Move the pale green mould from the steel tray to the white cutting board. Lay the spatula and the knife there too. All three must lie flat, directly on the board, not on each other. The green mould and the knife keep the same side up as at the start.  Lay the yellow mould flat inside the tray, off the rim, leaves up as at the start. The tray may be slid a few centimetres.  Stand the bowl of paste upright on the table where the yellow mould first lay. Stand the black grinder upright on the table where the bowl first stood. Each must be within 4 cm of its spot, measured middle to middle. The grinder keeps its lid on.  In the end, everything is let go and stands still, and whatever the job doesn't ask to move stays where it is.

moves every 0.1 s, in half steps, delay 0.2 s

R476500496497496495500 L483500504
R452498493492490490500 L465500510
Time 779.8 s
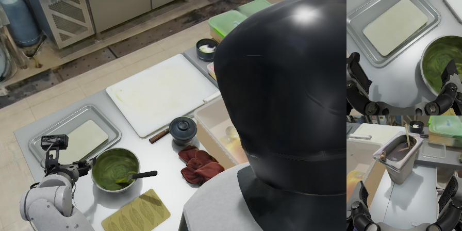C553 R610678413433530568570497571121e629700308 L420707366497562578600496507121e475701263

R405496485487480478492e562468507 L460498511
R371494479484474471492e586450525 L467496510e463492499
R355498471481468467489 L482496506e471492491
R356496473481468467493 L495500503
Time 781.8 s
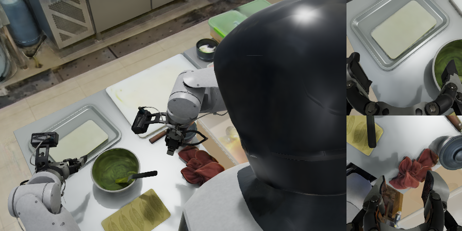C553 R495694365490600501522501598060e582637381 L412707368497563578600496507121e465699260

R434520451496494481494e393468431
R456512471501498488500e429472446
R480504491501500494500
R492500498
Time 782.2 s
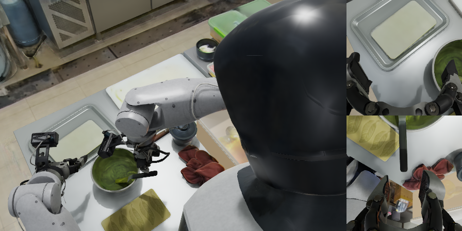C553 R479699354507600497517501598050e556630369 L412707368497562578600496507121e465699260

hold
hold
hold
R500522502500496500500
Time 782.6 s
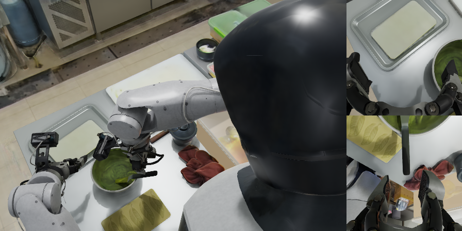C553 R477699353508600498517501598049e552629366 L412707368497562578600496507121e465699260

R500546502500494500500
R502568500500494500500
R502574499e491518494
R502562499e490508491
R503542503
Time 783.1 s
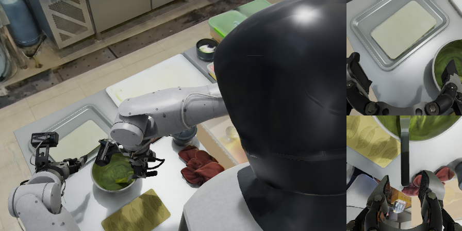C553 R477709353508600498514501599049e551633366 L412707368497562578600496507121e465699260

R502520500502500499460
R502508499500498498460
R500502502500500500464
R500502502500500500483
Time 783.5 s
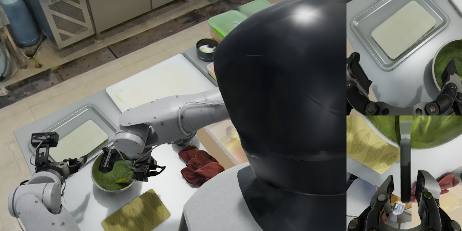C553 R477716353509600498513500599027e550634365 L412707368497562578600496507121e465699260

R500502502500500500484
R500502502500500500484
R500500500500500500484
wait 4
R500476502501500502490
R498454501501500504490
R493430513502500525490
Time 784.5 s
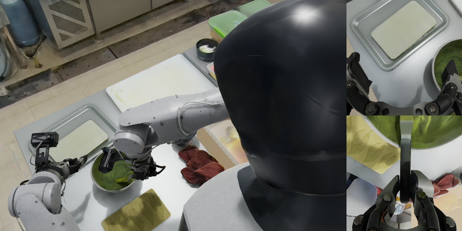C553 R478716353509600499513500599017e551634365 L412707368497562578600496507121e465699260

R490420524506500543490
R513438573509514539490e600462562
R531462608511526531490e602482554
R545486637510534525490
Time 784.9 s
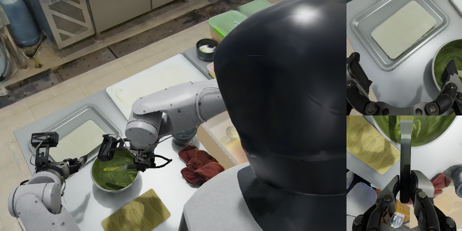C553 R476703357489599502514500599017e561628372 L412707368497562578600496507121e465699260

R547498637509534523490
R548502641507536520490
R548504639507536520490 Le492496492
R550508640509536521490e579544515 Le490496491
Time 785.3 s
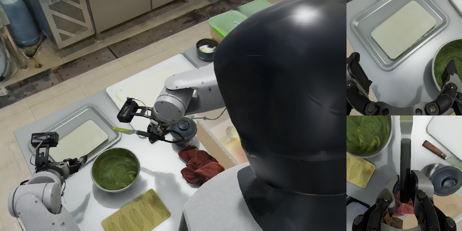C553 R483700383472595514536497593017e580628381 L412707368497562578600496507121e465699260

R553512638509536521490e572550509
R556522633505534520490
R562528635504532515490
R567538632502530507490 L501506506490504506493
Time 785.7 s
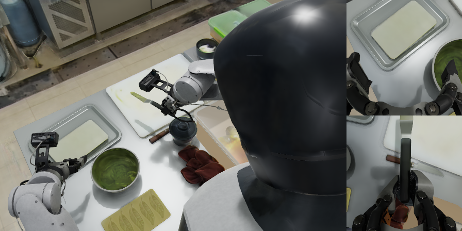C553 R491702408464589527556497583017e593635383 L412707368497562578600496507121e464698259

R568544628501528502490 L500512510483510512493
R569550622501526502490e507546496 L497518522470518523478
R572556618501526502490e499550494 L496526526455524532482
R558564590500522502490 L499522531452526536472e410452548
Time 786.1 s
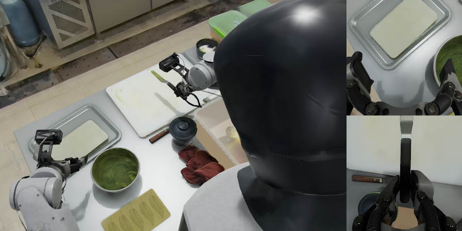C553 R504710438466586539573498568017e599642383 L413709370497570572600503502112e459696262

R543564570500518502490 L497518530452526536481e413444553
R519564542500508502490 L494522525450528537472
R510566525 L494518525452528536480
R503556511 L495528538457524533477e450438576
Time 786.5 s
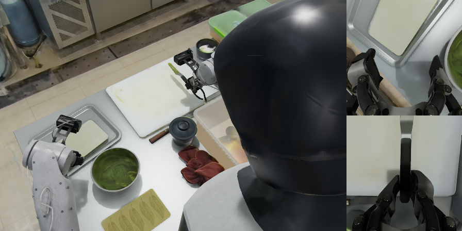C553 R515722456470585544581499558016e597650382 L413716375488589545595523478079e445688272

R503546505 L493538548459520531486e461436585
R500524502500500500521 L491530535472514522489
R498508500500500500521 L493514521484510515495
R498498501500500500516 L494506509492504506500
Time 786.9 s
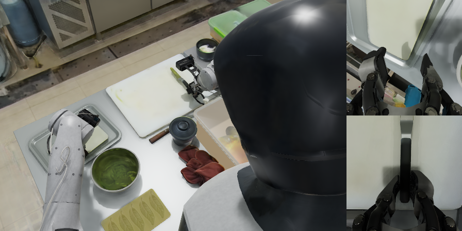C553 R516732458470585544582499557018e593655380 L414723383474594520583533455052e437678287

Le490486506
L496498499e490488500
L494498499
hold
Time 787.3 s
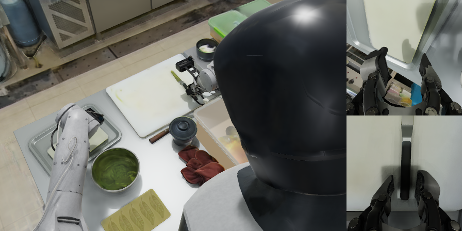C553 R516733458471585543582499557035e592656380 L414725385471594516580533451049e437675292

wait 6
R503478495 L498520501
R504458491 L497540503
R520418484505500503500 L498556501
R534388477507500506500 L498564501e501498504
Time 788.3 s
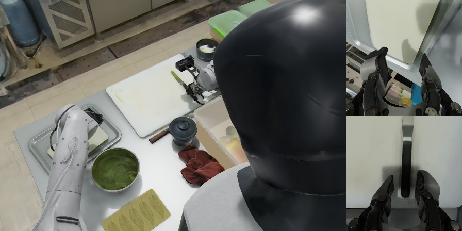C553 R516730457471585543582499557035e595654381 L413726385470594517580534451049e436675291

R553376476514500510500 L498542501501500504500e496496499
R564376474519500513500e626476481 L494516501503500511500
R564396472518500513500e614488472 L497504503507500514492
R558408475514502512500 L502508500507500514492
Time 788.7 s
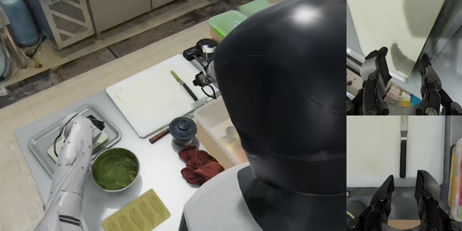C553 R523710452467581549582498557035e612646381 L412735386468593517580536452049e437675291

R541438483510500509500 L502508500507502512491
R524456494507500506500 L500508502507502512494
R513480497 L498508501505500512493
R504490499 L500508502505502512495
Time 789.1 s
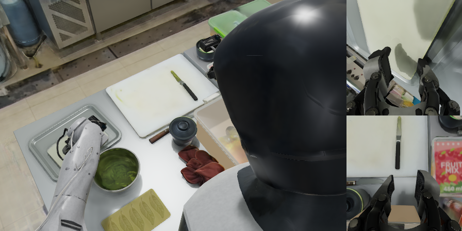C553 R533694448462574556582499557035e628644377 L411736387459588523576547455039e437677289

R502496500 L501506504507502512493
L501508502507500512495
L500508500505500512494
L502506500506502510500e497498495
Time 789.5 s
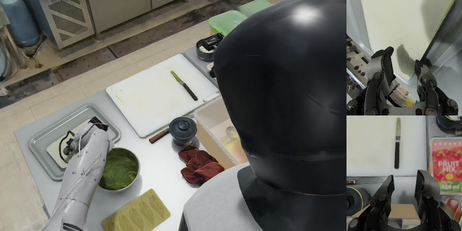C553 R534693447462573556582499557035e630643376 L410736388452583527571555457032e437678288

L506506501503502505471e497496497
L502502500500502502473
L500498500500500500484
L500502498498500500484
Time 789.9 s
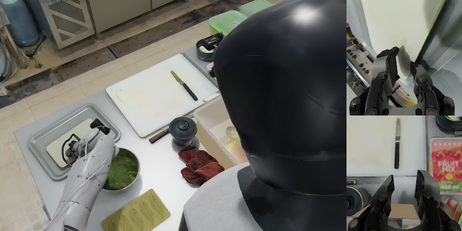C553 R534693448462573556582499557035e630643376 L410737388447579530567561459017e437678287

L500504498498500500484
L500504498
L502504499
L502504499
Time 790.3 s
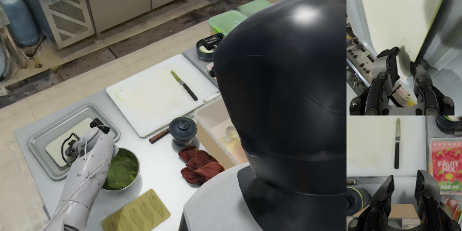C553 R534692448462573556582499557035e630643376 L410736389446579530567562459016e437678287

L502504499
L502502499
L502502499
L502502499
hold
L498488500506500508490
L495472503510500517490
L493450504519500531490
L490432506525500541488
L506432516525508541493
L520432529527512542500
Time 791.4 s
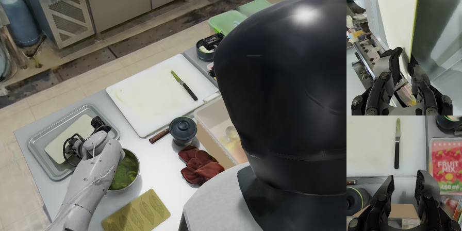C553 R534692448462573556582499557035e630643376 L409731389437569536559572465008e437678285

L556444565517534523500
L588458596505554505500
L594454613506558501500e502492525
L591458615506556501498e508492535
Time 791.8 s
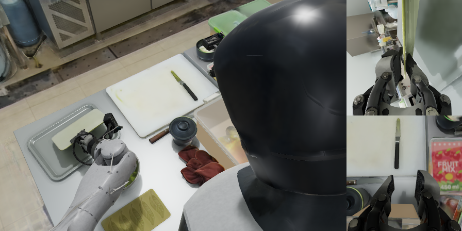C553 R534692448462573556582499557035e630643376 L417719398432546557534589469003e437678285

L592470613504546501498
L587470616503536503498
L590480619504528501498
L590486621506522501498
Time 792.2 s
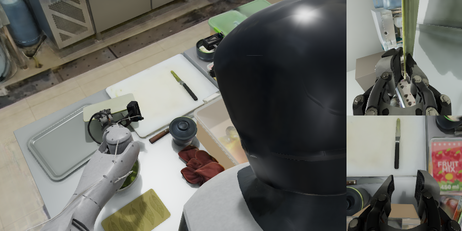C553 R534692448462573556582499557035e630643376 L438715420458546578521589459003e439677293

L585492615503520503498
L580492610503520503498
L555506579501514502498
L537524552498508501498
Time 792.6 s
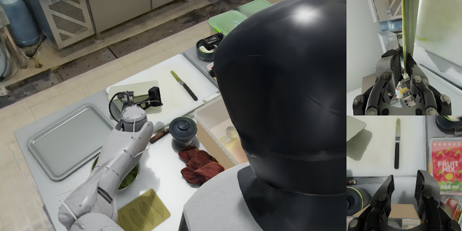C553 R534692448462573556582499557035e630643376 L457716442472546584515589457003e451674310

L516546520494502501498
L505552503494500499498
L499544496488500497498
L498540489480500497498
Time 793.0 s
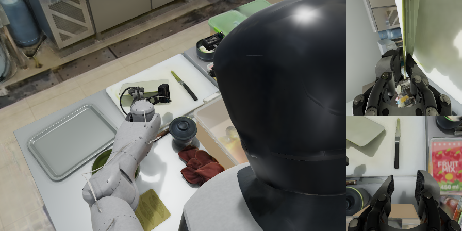C553 R534692448462573556582499557035e630643376 L464723451476548584513588454003e463671320

L494526490482500498500
L493520494484500496500
L495512497492500498517
L494500501498498500517
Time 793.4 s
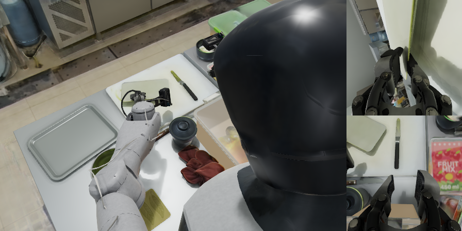C553 R534692448462573556582499557035e630643376 L465731449478559578515581443006e466670322

L496496501500500500513
L497494503
L499492504
L499492504
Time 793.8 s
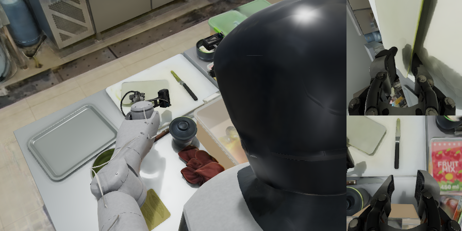C553 R534692448462573556582499557035e630643376 L465733448479561576516579441022e467670323

L499492504
L497494503
L498496501
hold
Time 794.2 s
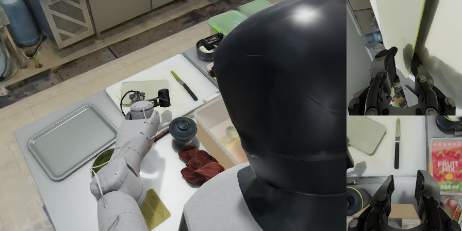C553 R534692448462573556582499557035e630643376 L465732449479561576516579441022e467670323

hold
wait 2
L495492480
L489484460
L487458452486494490511
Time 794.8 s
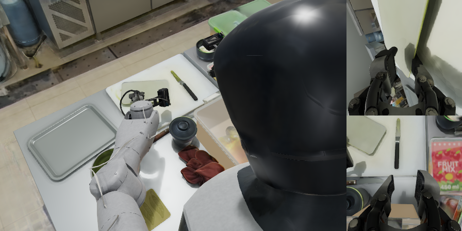C553 R534692448462573556582499557035e630643376 L464732449479561577516579441022e467669323

L491430453470490480511
L503418431470488478521
L505432396474486481515
L516472368473490483521
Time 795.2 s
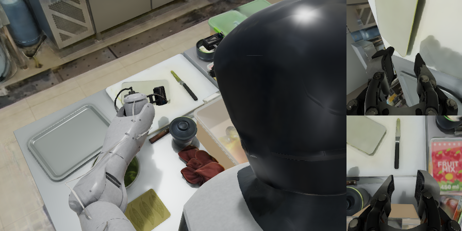C553 R534692448462573556582499557035e630643376 L462722437480573565525568431034e455672315

L518490358475490486514
L519496356476490488519
L519496354476492488513e455510433
L517496354476492488519e411452443
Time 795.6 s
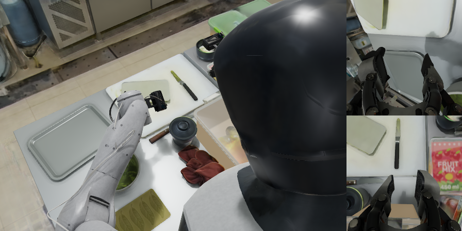C553 R534692448462573556582499557035e630643376 L463716415483585549537552423056e449677305

L511494354475492492514
L506490355474492496520
L506490355475492494513e419388460
L506490355475492494519
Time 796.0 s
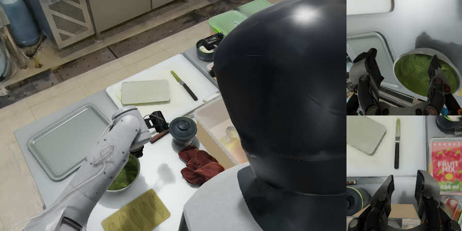C553 R534692448462573556582499557035e630643376 L468715381490595530549531418082e432669292

L508490356475492494513
L512496359473492491520e466438444
L509500362473492491514
L508526393479494493513
